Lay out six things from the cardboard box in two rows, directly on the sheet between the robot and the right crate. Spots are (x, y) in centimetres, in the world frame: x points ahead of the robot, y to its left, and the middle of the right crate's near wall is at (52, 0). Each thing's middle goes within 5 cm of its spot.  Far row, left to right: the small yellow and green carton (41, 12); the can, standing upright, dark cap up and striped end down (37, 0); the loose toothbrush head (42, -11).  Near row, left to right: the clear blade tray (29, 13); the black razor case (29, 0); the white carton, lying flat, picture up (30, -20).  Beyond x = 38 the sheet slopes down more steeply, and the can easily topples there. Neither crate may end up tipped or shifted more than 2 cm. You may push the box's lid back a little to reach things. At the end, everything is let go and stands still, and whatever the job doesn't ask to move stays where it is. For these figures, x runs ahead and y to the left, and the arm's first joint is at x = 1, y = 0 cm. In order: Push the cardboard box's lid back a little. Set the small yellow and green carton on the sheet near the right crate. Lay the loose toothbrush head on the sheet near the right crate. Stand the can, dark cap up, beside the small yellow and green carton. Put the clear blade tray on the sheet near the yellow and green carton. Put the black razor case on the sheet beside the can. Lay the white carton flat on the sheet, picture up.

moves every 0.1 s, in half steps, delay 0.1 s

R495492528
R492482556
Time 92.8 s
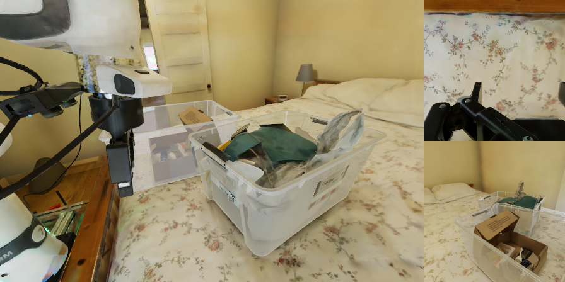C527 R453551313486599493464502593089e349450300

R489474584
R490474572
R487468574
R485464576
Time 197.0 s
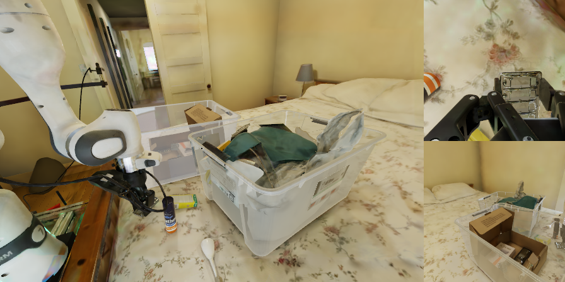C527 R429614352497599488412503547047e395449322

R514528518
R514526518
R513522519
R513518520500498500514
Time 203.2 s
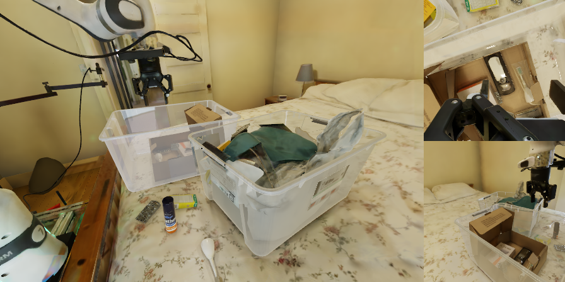C527 R443538411502599485400501496073e380447321

R509566579494472511500
R509558570496476511500
R510570563498478510500
R511580554500480509500
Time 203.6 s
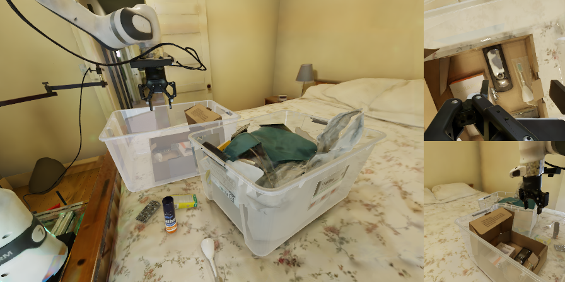C527 R444545418501598483401499486073e387449328

R510592548500480509500
R506578539499482507500
R505584531499482507500
R502588525501482506500
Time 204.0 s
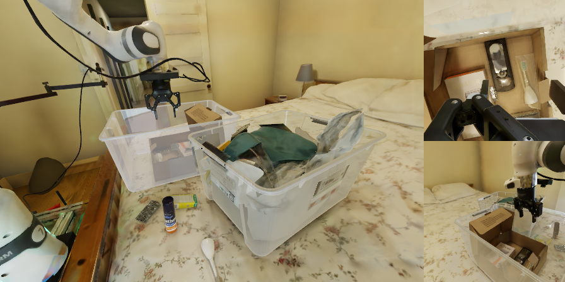C527 R445556422501598482402497479073e393451333

R503598521501482506500
R500586515501486506500
R500590511499486507500
R500594511501484506500
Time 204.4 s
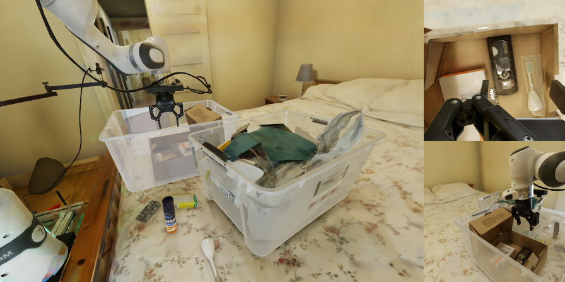C527 R446568424501598482404496474073e398454337

R502600510501482506500
R501588508501486506500
R503582507501486506500
R503570507500488504500
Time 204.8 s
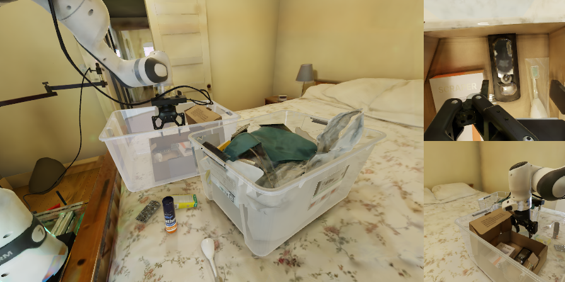C527 R446580424501598481405495468073e402457341

R503562507500488504500
R501556508500490504500
R500550509500490504500
R500542509500492504500
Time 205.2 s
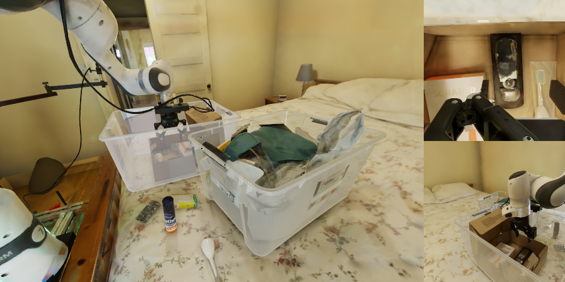C527 R447587424501598481406495465073e406460343

R500538509500492504500
R500536509500492504500
R501534508500492504500
R501534508502494504500
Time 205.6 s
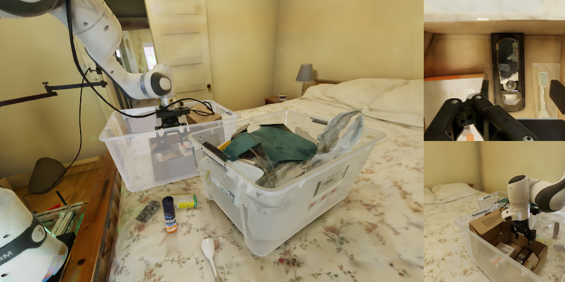C527 R447591424501598481407494463073e407461344

R501530508502494504500
R500524509502494504500
R499520507500494504500
R499516507500496504500
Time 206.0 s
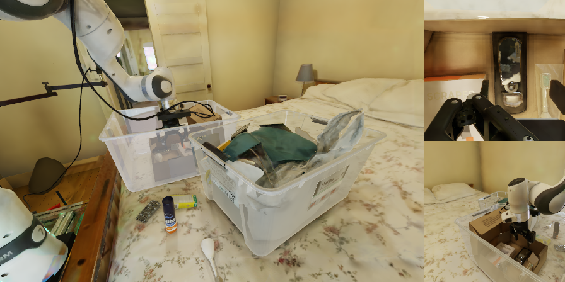C527 R447593424501598481407494463073e408462345

R499516507
R499514507
R499514507
R500510509
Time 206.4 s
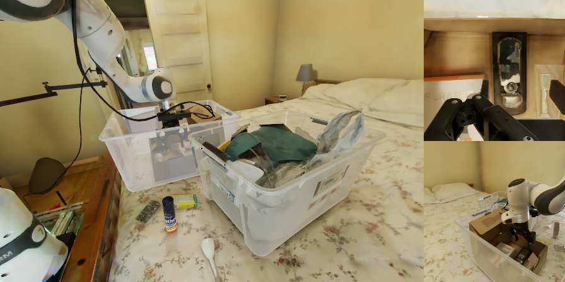C527 R447594424501598481408493462073e408462346

R501504508
R501500508
R500498504
hold
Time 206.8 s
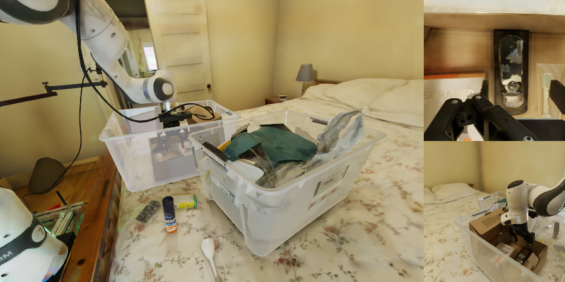C527 R447596425500598481408493461073e409463346

hold
R497498497
R497498497
R497498497
R497498497
R498498496
hold
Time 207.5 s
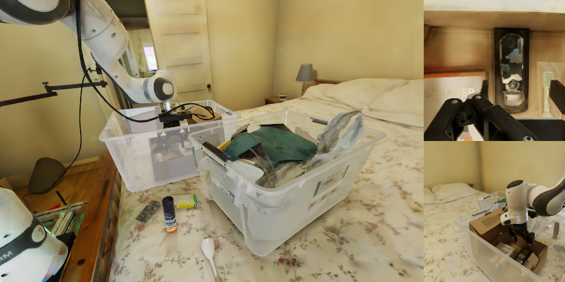C527 R447596425500598481408493461073e410464347

hold
R500526489499498498500
R500556480
R499580474498498496500
R502574479
R503574481501498493500
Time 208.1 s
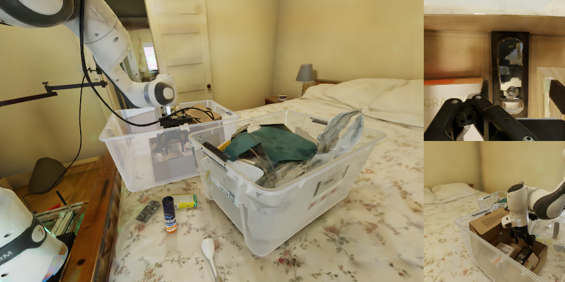C527 R447601423499598480408491461073e411465348

R505564487501498493500
R504558489503500492500
R503550492503500492500
R502542495504500494500
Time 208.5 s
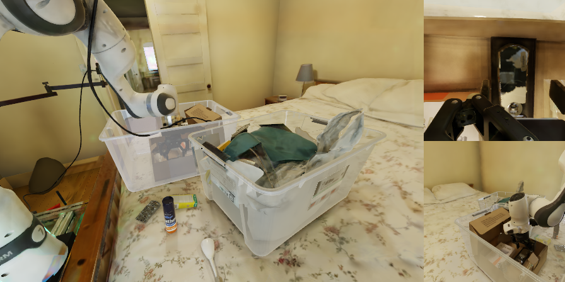C527 R447610420500598479409491459073e413468350

R503534497502500495500
R501530497502502495500
R502528499504502494500
R503524501504502494500
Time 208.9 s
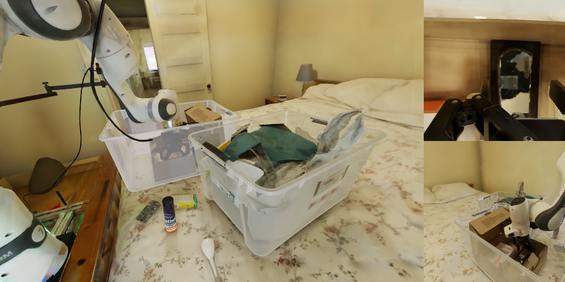C527 R447615419500598479409491459073e415470351

R503524501504500494500
R502524499502500495500
R500522500502502495500
R501518502502502495500
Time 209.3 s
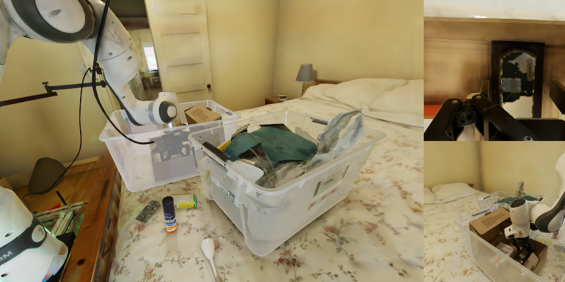C527 R447617418500598479409492459073e415471352

R502514504504502494500
R502510505504500494500
R502508505504500494500
R502508504504502494500
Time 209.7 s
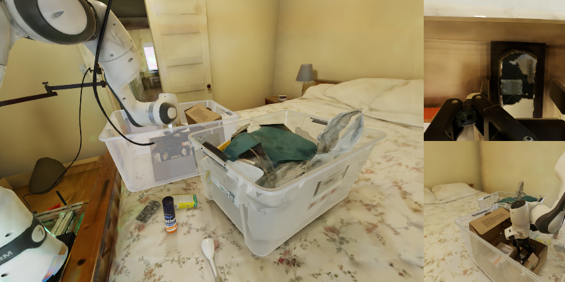C527 R447618418500598479409492459073e416472353

R502508504504502494500
R500508500
R497504499
R499502498
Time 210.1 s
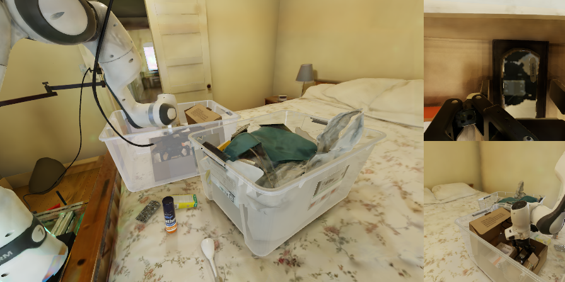C527 R447619419502598481409494460073e416472353

hold
hold
hold
R500498500498500501460
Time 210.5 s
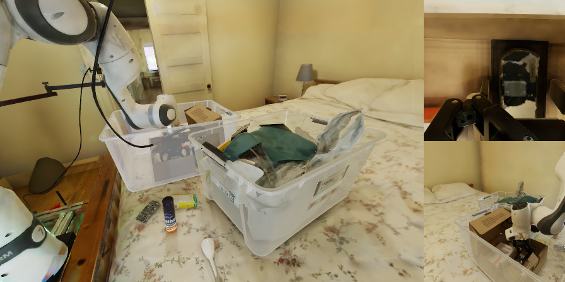C527 R447619419503598481408495460073e416472353

R500498500498500501460
R500498500498500501460
R500498500498500501460
R499498498498500501460
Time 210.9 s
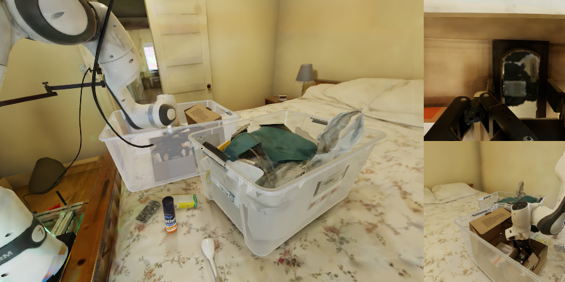C527 R447619419503598481408495460060e416472353

R499498498498500501460
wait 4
R500478504
R500458509
R499432518
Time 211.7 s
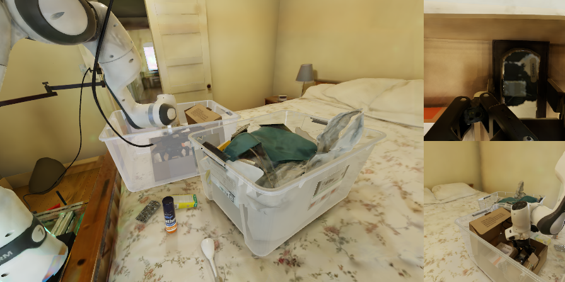C527 R447619419503598481408495460060e416472353

R499410527
R498392536
R498382540
R498412529
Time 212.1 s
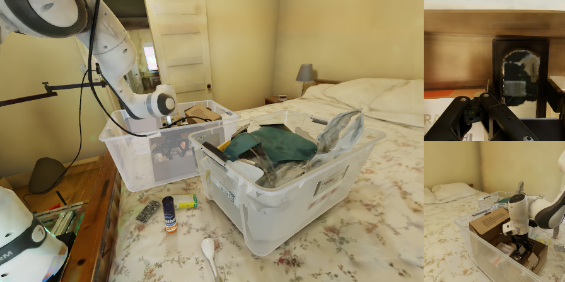C527 R448608423504598479408495461060e413468351

R496446517
R496478506
R496496500
hold
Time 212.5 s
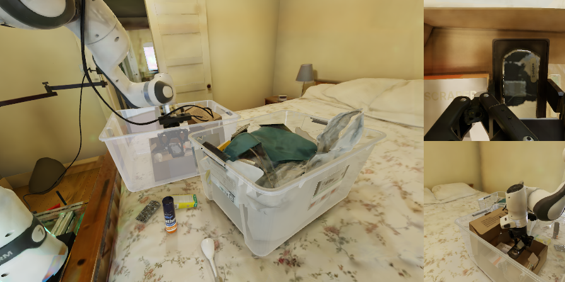C527 R448599426504598480408496461060e410465349

hold
hold
hold
hold
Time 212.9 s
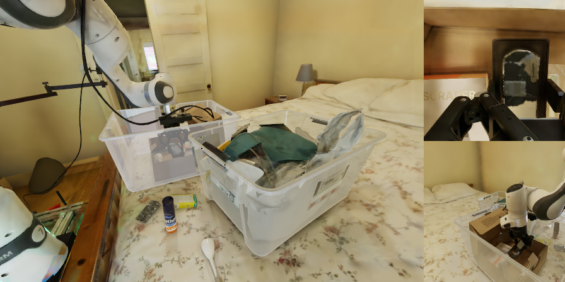C527 R447599425502598480409494460060e410465348

hold
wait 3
R500454491
R498408481
R499362472
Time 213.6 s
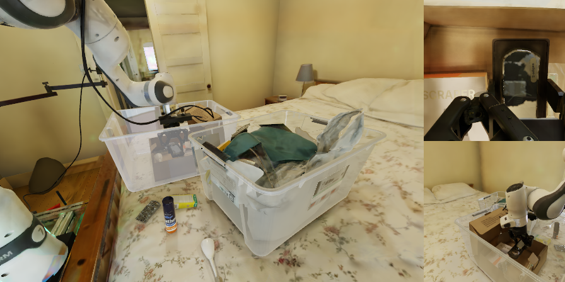C527 R447598426502598480409494460060e409464347

R498332466498502496490
R496322460
R494326457
R493334450498502496490
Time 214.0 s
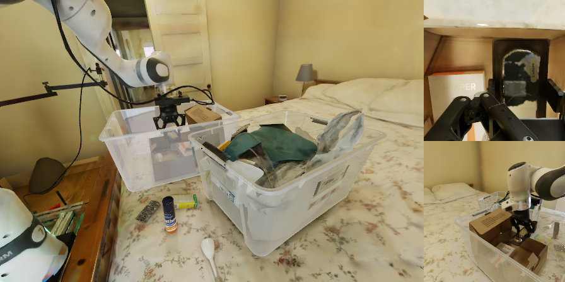C527 R447576423501598480408493461060e401456340

R495340448
R499350433497504499490
R500356421
R503374398497504499490
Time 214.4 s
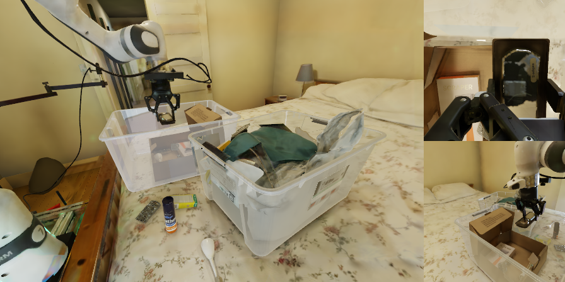C527 R446553415501598479408493462060e390450330

R506392379497506499490
R508424374499506498490
R507454377499506498490
R505472382
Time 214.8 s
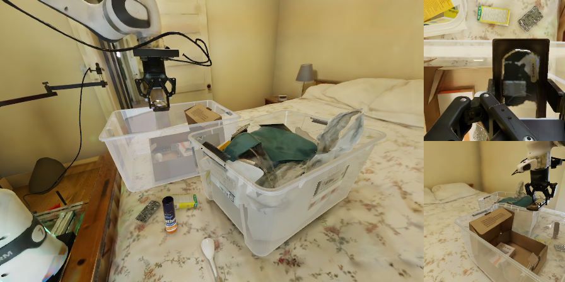C527 R447538403500597477407492464060e381447322

R500486410
R499492413499504498490
R500496410
R504498400
